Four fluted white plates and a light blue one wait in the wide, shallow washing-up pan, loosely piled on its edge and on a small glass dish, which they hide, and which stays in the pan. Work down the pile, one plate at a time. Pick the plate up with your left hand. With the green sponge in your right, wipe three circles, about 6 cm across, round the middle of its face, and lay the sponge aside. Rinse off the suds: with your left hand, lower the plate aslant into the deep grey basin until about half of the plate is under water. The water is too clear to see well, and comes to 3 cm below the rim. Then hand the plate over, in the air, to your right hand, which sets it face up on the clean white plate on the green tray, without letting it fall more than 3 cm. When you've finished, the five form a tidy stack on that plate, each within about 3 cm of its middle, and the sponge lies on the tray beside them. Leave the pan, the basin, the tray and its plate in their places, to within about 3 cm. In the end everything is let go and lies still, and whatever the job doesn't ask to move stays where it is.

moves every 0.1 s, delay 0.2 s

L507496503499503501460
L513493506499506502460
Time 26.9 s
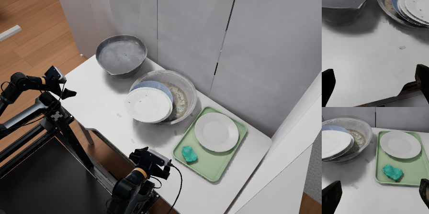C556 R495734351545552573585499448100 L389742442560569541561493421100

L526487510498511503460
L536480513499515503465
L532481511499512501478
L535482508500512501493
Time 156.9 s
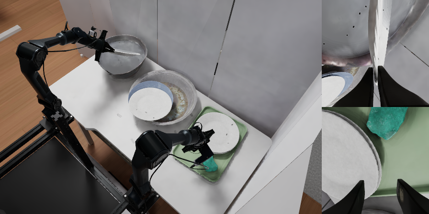C556 R542776383520593531417533455041 L434744506566571526528445578006

R487487525511497490500 L503469493502503499496
R485485528513497489500 L509472489504506498496
R482484530514497488500 L519474483505510497496
R483483529513498488500 L528475478507514496496
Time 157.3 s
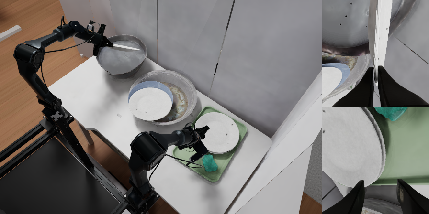C556 R538774389526587541421544457041 L434734505566570526529444578006

R487484523511498490500 L527480479507514496496
R487483523510499490500 L531486477507514495496
R485482524510498489500 L534490476507515494496
R486482522510499490500 L533492478506514495496
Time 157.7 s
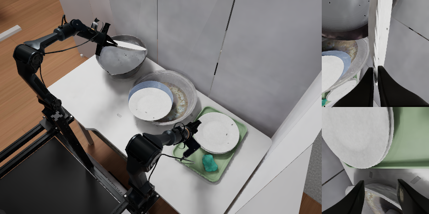C556 R532772397534579551428557460041 L442728499572566520536439571006

R485481522509499490500 L533499479506514495496
R484480522509499490500 L534505480505514496496
R483480522509500490500 L536507479506514496496
R482479521509500490500 L536509478505514496496
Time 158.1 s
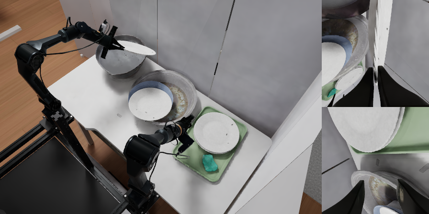C556 R527768404540570558435567464041 L452727490578561511543433561006

R482477521509500489500 L536510477505514496496
R481478520508500489500 L536511477505514496496
R482480518507500490500 L536512476505514495496
R484482516506501491500 L536512476505514495496
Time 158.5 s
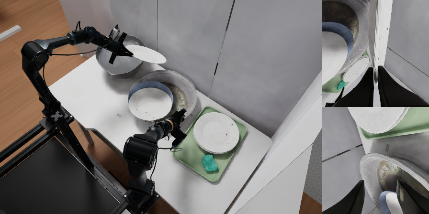C556 R520763411547560565443576470041 L463731482582558500550430551006

R484483516506501492500 L536511476505514495496
R487484515505501493500 L536511475505514495496
R489485513504501494500 L535511474505514495496
R491487511504501495500 L535512474505514495496
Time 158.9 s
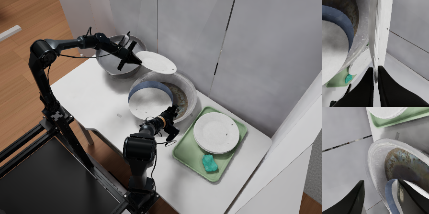C556 R514758417552551568451584475041 L476737473583554487554425539006

R494490508503500496500 L534512473505514494496
R498492506502500498500 L533513472505514494496
R499493505 L533513471505514494496
R499494505 L533513471505514494496
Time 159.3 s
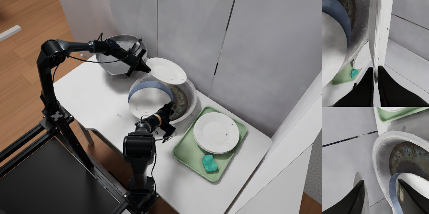C556 R512756418554548569454586477041 L485742465583551479555422529006

R499494504 L532513470505514493496
R499495504 L531512469505514493496
R499496503 L528511468504514493496
R500497502 L525509470503513493496
